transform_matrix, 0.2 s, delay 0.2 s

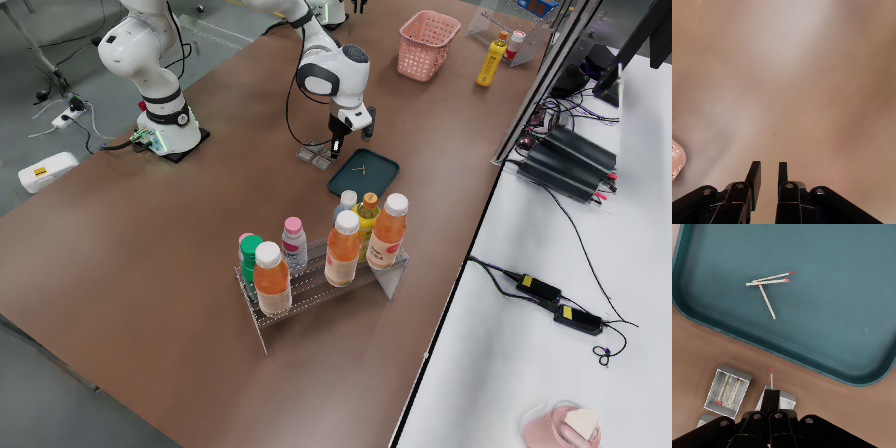R 501 -346 62, -11 0 -99, 36 -93 -4, 1. L 320 124 292, 4 -7 -100, -80 -60 1, 18. Camera 888 -1139 884, -24 54 -81, 87 49 6
right matrix: 0.926 0.362 -0.111 0.501 0.365 -0.931 0.004 -0.346 -0.102 -0.045 -0.994 0.062; gripper: 0.001
left matrix: 0.596 -0.802 0.038 0.320 -0.800 -0.597 -0.066 0.124 0.076 0.009 -0.997 0.292; gripper: 0.018

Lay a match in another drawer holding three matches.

right matrix: 0.987 -0.033 -0.158 0.451 -0.032 -0.999 0.005 -0.363 -0.158 0.000 -0.987 0.051; gripper: 0.000
left matrix: 0.596 -0.802 0.038 0.320 -0.800 -0.597 -0.067 0.124 0.076 0.009 -0.997 0.292
